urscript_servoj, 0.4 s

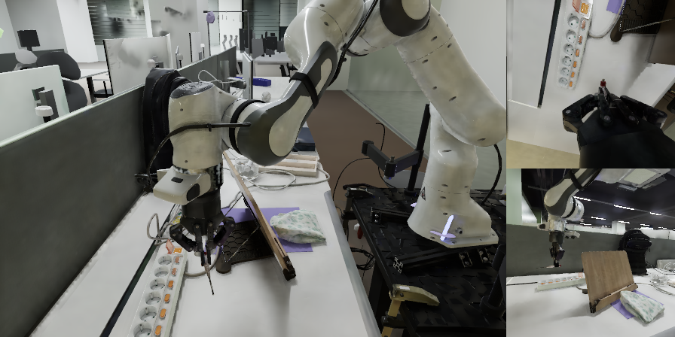R joints -5 38 35 -98 -26 128 -70, 610 277 175, 0 0 -100, -94 -33 0, 8. Camera 488 801 604, 4 -92 -40, -100 -5 0
servoj([-0.0948, 0.6636, 0.6065, -1.7060, -0.4459, 2.2286, -1.2218])
rq_move(232)

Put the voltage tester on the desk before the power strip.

servoj([-0.0178, 0.8053, 0.5459, -1.6279, -0.5101, 2.2901, -1.1927])
rq_move(255)
